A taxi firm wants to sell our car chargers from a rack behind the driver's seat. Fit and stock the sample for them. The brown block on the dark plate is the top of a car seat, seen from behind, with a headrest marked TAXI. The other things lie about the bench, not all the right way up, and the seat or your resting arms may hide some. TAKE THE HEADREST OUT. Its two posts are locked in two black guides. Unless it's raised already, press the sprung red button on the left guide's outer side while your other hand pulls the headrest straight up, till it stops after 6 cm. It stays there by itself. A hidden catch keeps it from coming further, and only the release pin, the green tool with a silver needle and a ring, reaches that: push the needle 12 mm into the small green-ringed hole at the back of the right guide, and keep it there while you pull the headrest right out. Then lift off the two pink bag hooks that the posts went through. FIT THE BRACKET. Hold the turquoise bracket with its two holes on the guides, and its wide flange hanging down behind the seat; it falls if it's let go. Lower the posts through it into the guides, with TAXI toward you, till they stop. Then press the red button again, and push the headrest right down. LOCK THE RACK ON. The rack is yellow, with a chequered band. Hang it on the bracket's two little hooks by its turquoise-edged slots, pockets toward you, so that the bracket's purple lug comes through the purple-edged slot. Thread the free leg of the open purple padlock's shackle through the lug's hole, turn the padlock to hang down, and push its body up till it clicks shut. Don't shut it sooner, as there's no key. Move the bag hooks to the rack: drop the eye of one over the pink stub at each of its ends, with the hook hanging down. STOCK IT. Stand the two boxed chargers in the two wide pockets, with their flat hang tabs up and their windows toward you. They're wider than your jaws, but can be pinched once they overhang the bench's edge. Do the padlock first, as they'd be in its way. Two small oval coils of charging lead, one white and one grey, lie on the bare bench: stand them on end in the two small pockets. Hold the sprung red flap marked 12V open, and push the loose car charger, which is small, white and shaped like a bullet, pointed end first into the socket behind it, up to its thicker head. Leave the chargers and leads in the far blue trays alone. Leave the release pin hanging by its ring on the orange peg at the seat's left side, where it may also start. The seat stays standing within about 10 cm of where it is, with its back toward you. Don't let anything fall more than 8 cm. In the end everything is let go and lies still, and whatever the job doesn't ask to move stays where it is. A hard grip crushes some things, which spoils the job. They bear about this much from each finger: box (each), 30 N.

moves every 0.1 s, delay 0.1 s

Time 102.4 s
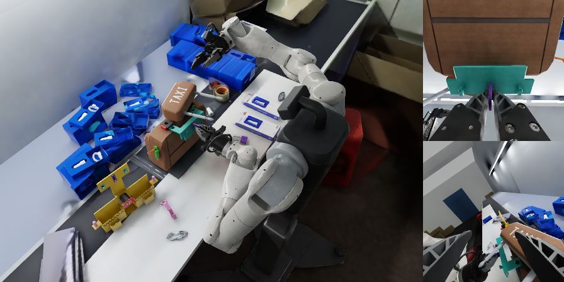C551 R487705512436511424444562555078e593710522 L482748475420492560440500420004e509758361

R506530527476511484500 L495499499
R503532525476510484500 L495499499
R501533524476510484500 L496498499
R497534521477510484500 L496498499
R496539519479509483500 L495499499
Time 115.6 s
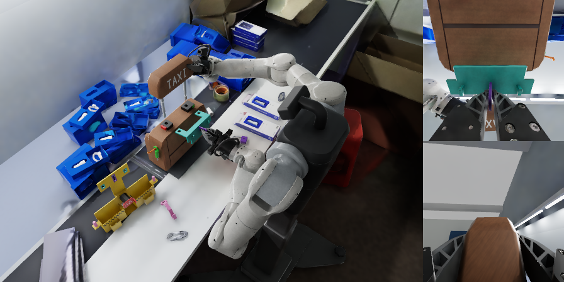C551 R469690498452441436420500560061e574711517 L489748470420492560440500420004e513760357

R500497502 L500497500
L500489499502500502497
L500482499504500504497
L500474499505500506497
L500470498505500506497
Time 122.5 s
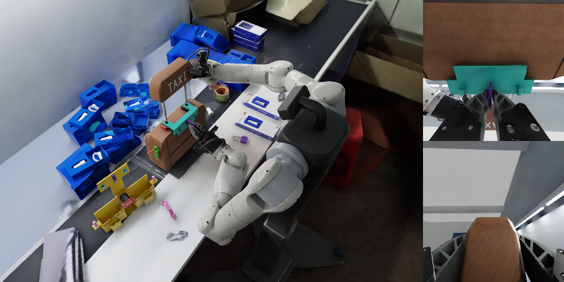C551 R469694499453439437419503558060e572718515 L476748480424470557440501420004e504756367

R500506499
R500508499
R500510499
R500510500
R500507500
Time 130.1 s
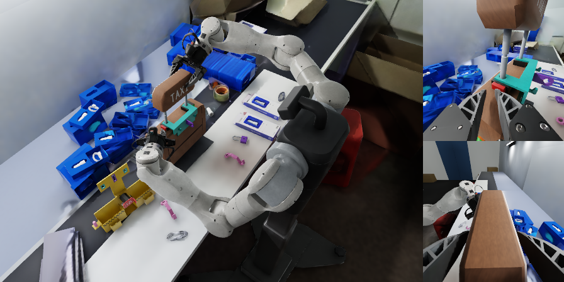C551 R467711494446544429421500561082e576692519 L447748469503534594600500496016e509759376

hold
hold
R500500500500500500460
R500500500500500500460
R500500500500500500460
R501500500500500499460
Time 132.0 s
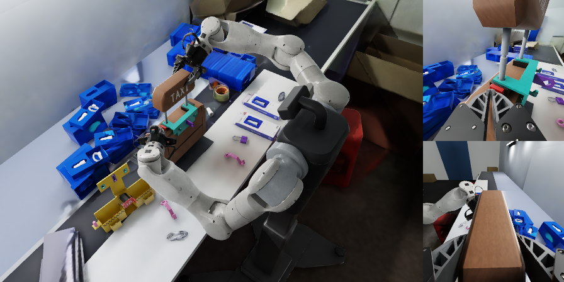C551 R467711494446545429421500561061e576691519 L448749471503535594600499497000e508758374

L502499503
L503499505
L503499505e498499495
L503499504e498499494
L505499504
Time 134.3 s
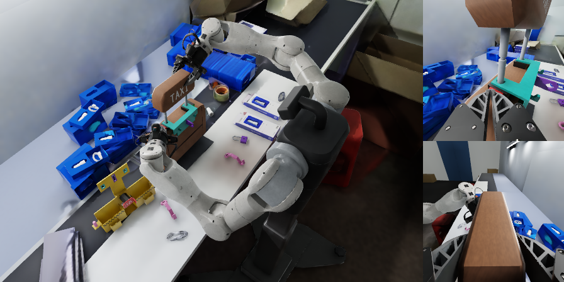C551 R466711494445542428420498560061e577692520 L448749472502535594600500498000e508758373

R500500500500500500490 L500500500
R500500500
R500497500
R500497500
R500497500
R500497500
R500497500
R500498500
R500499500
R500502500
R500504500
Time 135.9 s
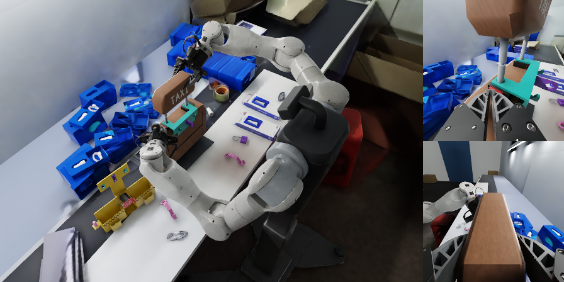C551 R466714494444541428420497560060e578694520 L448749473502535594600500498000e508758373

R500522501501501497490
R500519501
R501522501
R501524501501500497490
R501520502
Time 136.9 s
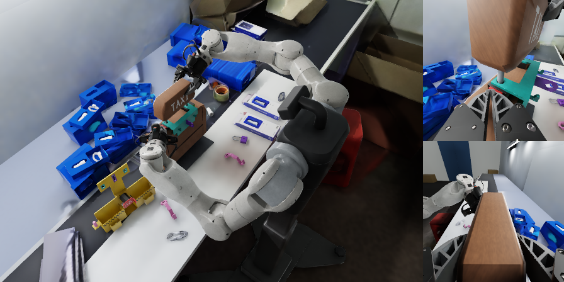C551 R466723494444541428420498560060e577697520 L448749473502535594600500498000e508758373

R501510501
R501509501
R501509501
R501507501
R501504501
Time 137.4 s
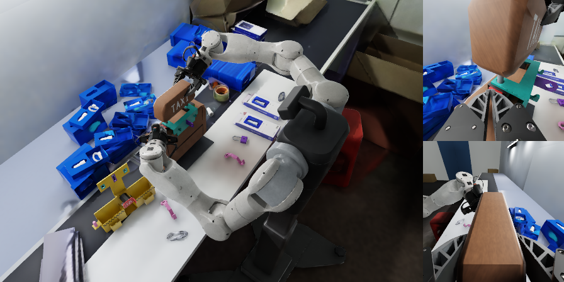C551 R466725494445542428420498560060e577698520 L448749473502535594600500498000e508758373

R501503501
R501503501
R501503501
R501503500
R500504499
R500506499
R500507499
R500506499
R500505499
R500504499
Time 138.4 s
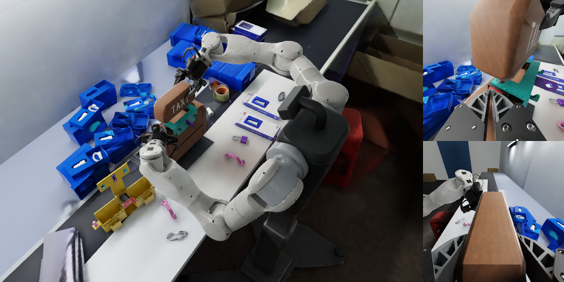C551 R466726494445542428420498560060e577698520 L448749473502535594600500498000e508758373

R500504499
R500502499
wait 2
L499500498
L498499496
R500499500 L498499494
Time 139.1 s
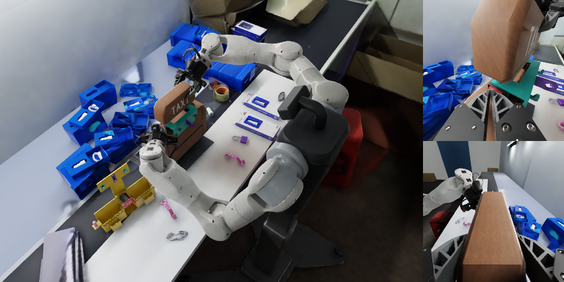C551 R466727494445542428420498560060e577699520 L449749472503535594600500497000e508758372

R500498500 L496499493
R500497500 L496500493500501500500
R500495500 L496501493
R500492499 L496500495
R500488499 L497499497
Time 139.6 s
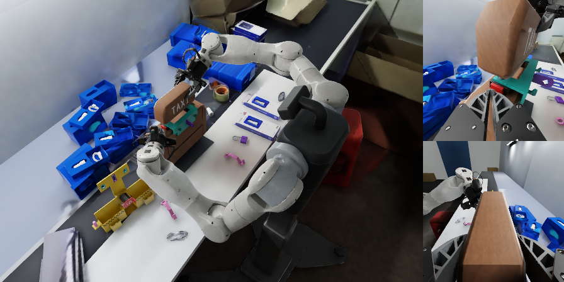C551 R466727494445543429420499561060e577698520 L447748469504535594600500496000e507757371

R500486499 L498499498e497498492
R500485499 L498500498e497498491
R500485499 L499502499
R500485499
R500487499
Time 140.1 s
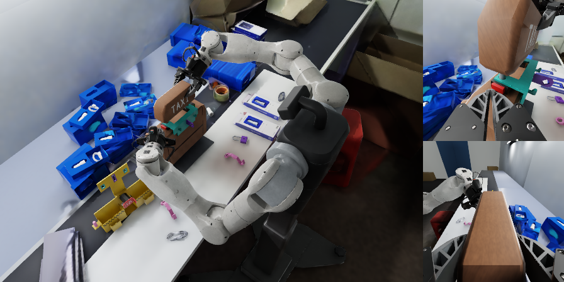C551 R466725494445544429420499561060e577697520 L447748469503535594600500496000e506757369

R499490499
R499490499
R500490499
R500490499
R499490499
R500490499
R500490499
R499490499499500502523 L496500495501500500540
R500490499499500502523 L493500491501500500540
R500492500499500502519 L486501478500499501540
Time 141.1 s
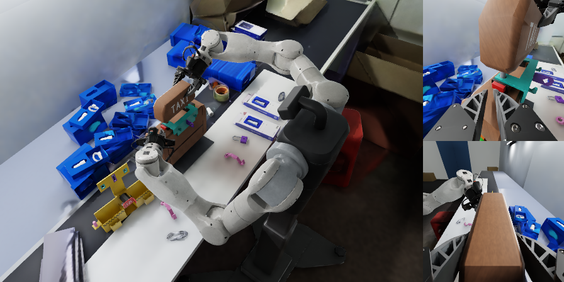C551 R466722494444542428420498561079e577697520 L445748467503534594600500496030e506757366

R500503500 L481501469500497501532
R502503502 L479508455500492503519
R503501504 L482514446501488504508e522508464
R510498515 L485520441502485504500e535512464
R517495524 L488524441502484505500
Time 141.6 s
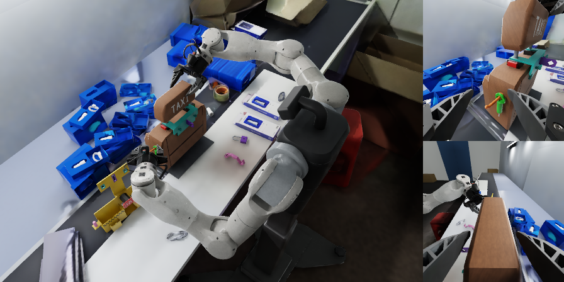C551 R468722495445542428420499560082e579696521 L436754443486533593599505513062e514759355

R522493534 L491528443503483504500
R525492536 L491530444503483504500
R523494534 L490532445504483503500
R520496529 L489534446504483502500
R520503516500504500500 L486538447504483501500
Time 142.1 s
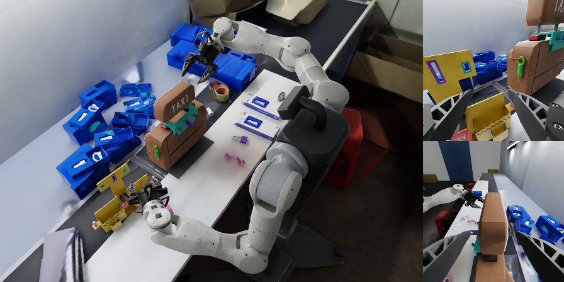C551 R480718511445542428420498560082e589696523 L430770414456525586590510543062e534764348

R521509506499507500500 L484538448504484500500
R525520488498510500500 L481539451505485499500
R527528477497512501500 L478539454505486498500
R533536466497513501500e567518494 L476536462504489497500
R534539463497515502500e567513488 L475530469503490497500
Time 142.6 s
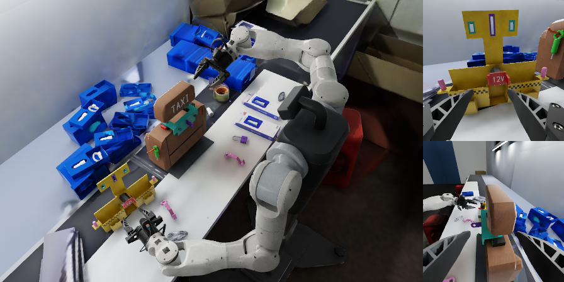C551 R492728508429538441436498577082e612699523 L419790390436520574576504565062e540765350

R536533464497514502500 L478522477502492498500
R536528468497512501500 L483517483502495498500
R532518475498510500500 L488509489501497498500
R528511481499509500500 L492505494
R519504488499506501500 L496501498
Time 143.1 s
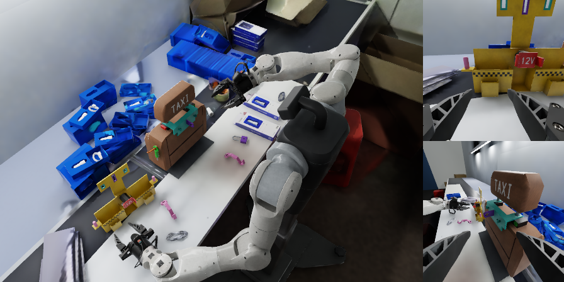C551 R508739495415534459456498590082e636699515 L412798382431521569570500571062e534765350

R513504491 L498499499
R506502496
R502501499
L499498500
L499498500
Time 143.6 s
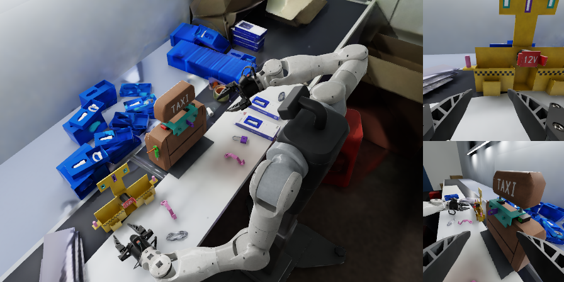C551 R511740493415533460457499590082e641697512 L411798382430521569570500571062e533765351

hold
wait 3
L497501503
L494502506
L488504513
L484506518
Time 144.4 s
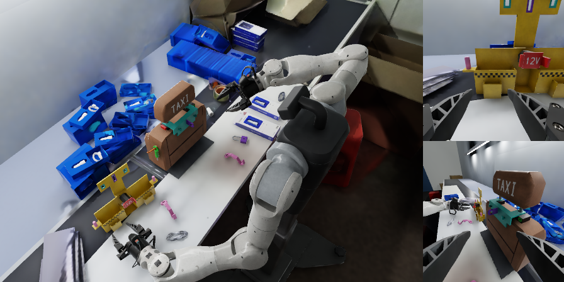C551 R511740493415533460457499590082e641697512 L409798384430521568570500571062e530765352

L483506519
L485506516
L490504511
L494503507
L497503503
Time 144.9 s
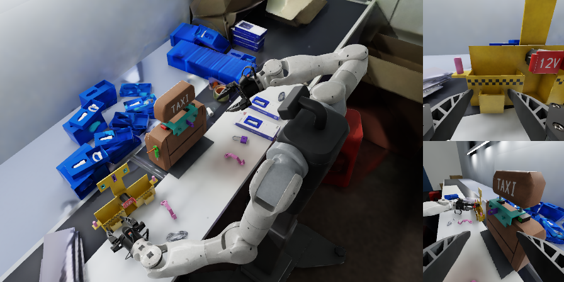C551 R511740493415533460457499590082e641697512 L402800391430521569570500571062e524764355

L499502502
hold
hold
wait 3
L500500500500500500460
L500500500500500500460
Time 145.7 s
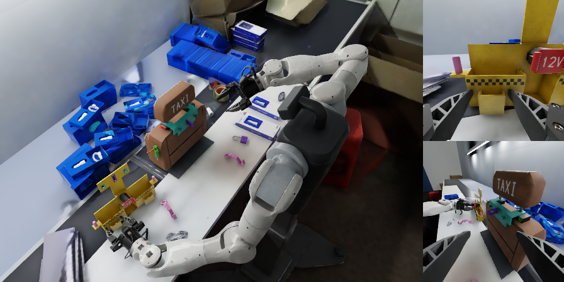C551 R511740493415533460457499590082e641697512 L402801392430521569570500571049e523764356

L500500500500500500460
L500500500500500500460
L500500500500500500460
L500500500500500500460
hold
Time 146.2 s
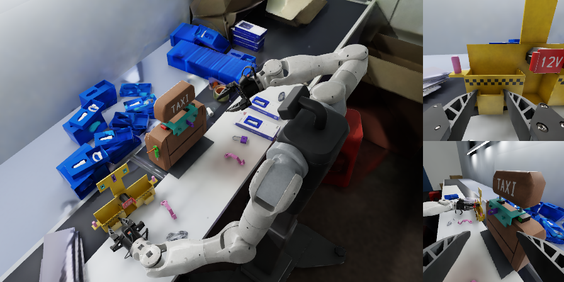C551 R511740493415533460457499590082e641697512 L402801392430521569570500571042e523764355

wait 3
L500494500
L500488500
L501474499
L502463498501500500490
L511459493504503496490
L520462489506506493490
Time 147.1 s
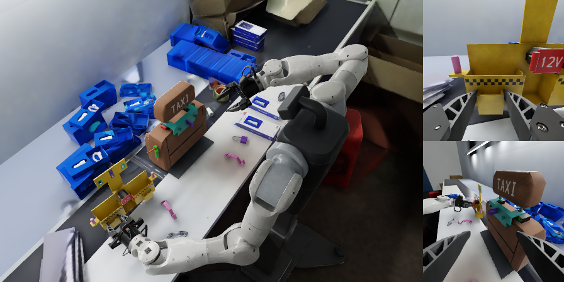C551 R511740493415533460457499590082e641697512 L404789391433523571572495570042e526763351

L533467480507511488490
L545470477509516484490
L552477477509520483490
L555482481509524483490
L554489486508525484490
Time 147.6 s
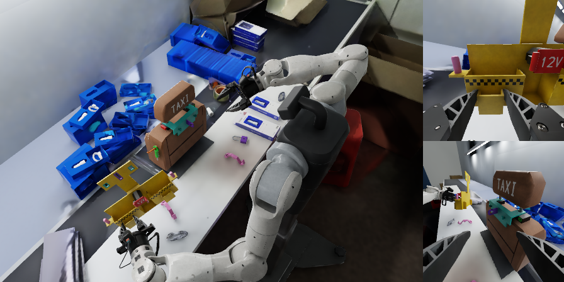C551 R511740493415533460457499590082e641697512 L429776382468525591584463540042e527756336

L552494490508524485490e491470461
L547499497507522488490e490460455
L542504499504521491490
L541507505503519492490
L539508508502518493490
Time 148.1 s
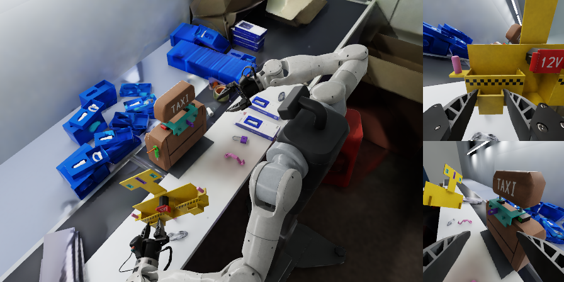C551 R511740493415533460457499590082e641697512 L452774381510516598584445500042e520738318

L540509516503518496490e471459489
L541511520502517498490
L542513535502512502490
L539512548502508507490
L534512554501500509490
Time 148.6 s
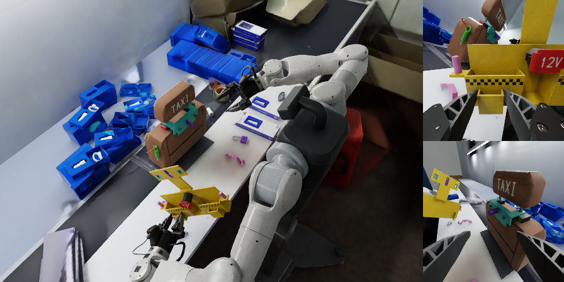C551 R511740493415533460457499590082e641697512 L472781395533515593582447479042e513725313

L527512555499491511490
L521509549498486511490e516492489
L517505545499484511490
L513504540498482511490
L511502538499481510490
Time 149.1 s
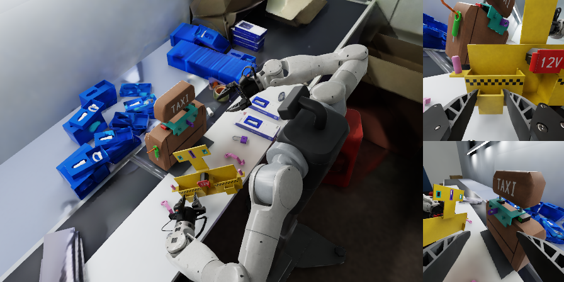C551 R511740493415533460457499590082e641697512 L479789419501526597594467508042e522727310

L508501536499479510490
L507501536499477509490
L507501536499476509490
L505499537499474510490
L503499535499474510490e547551541
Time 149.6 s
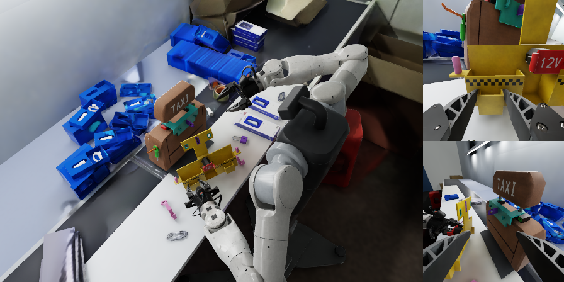C551 R511740493415533460457499590082e641697512 L481793436453527584585488551042e538742317

L503499533499474510490
L501500526499478507490
L502501522499484505490
L499500513499489504490
L501500509500493502490
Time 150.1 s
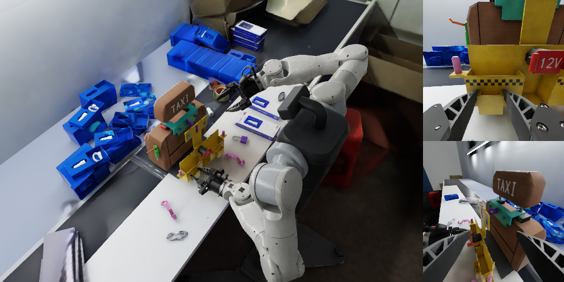C551 R511740493415533460457499590082e641697512 L482794448424521561563500578042e555759336

L499499504500497502490
L500498503
L499497501
L499497501
L499497501
L500497501
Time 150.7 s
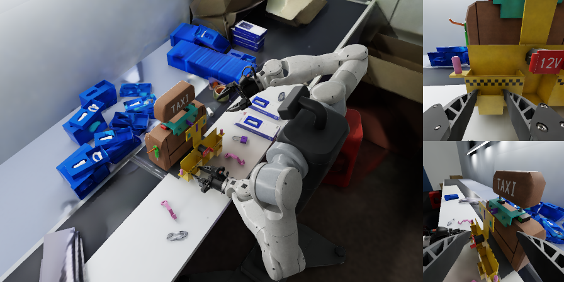C551 R511740493415533460457499590082e641697512 L481794449422520559561501579042e557761339

L500498501
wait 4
L499499501
L498499501501500499490
L496499502
L495499502
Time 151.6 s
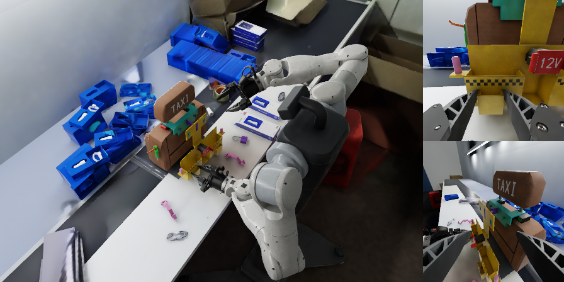C551 R511740493415533460457499590082e641697512 L481793450422520560561500579042e556761340

L495500502
L496501502
L495502502
L495501502
L496501501
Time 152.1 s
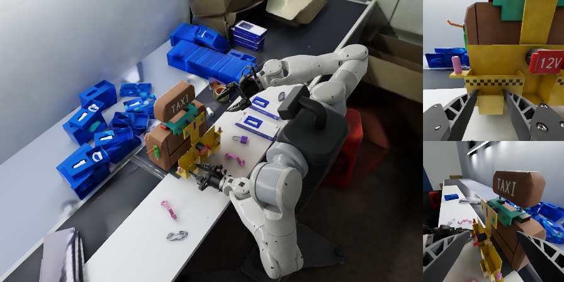C551 R511740493415533460457499590082e641697512 L479793451422520560561500579042e555762341

L496501502
L496502503
L495502503
L496502502
L496501501
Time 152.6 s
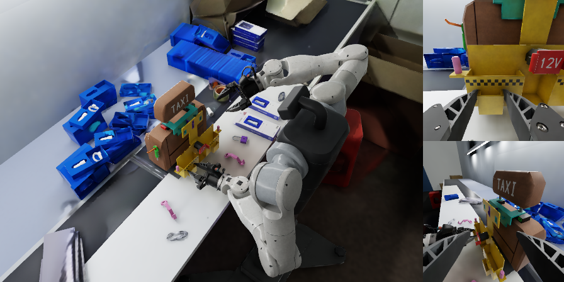C551 R511740493415533460457499590082e641697512 L477793453422520560561500579042e554763343

L496501502
L495501502
L496502502
L496502502
L495502502
